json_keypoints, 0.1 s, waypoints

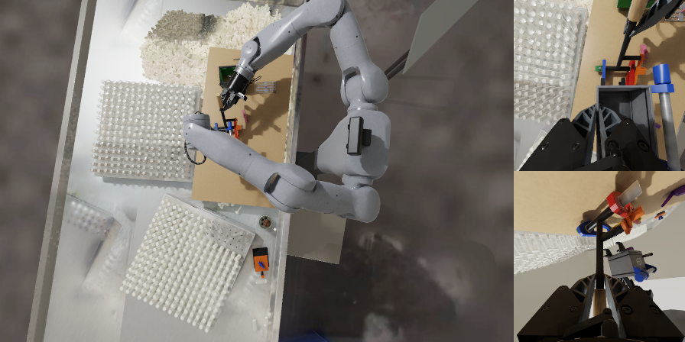R 510 -130 208, 44 88 -20, -80 48 35, 12. L 536 14 241, 8 -10 -99, -97 -22 -6, 3. Camera 334 175 1167, 1 -7 -100, -99 -10 0
{"right": {"points": [457.1, -235.3, 231.2, 522.8, -137.9, 202.2, 497.3, -122.6, 213.2]}, "left": {"points": [526.5, 25.6, 360.3, 525.4, 11.6, 240.6, 547.5, 16.6, 242.0]}}

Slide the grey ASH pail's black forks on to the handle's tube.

{"right": {"points": [457.1, -235.1, 231.1, 518.3, -135.0, 204.2, 502.2, -125.3, 211.1]}, "left": {"points": [522.0, -6.4, 331.7, 513.0, -17.4, 212.1, 532.7, -13.9, 212.0]}}
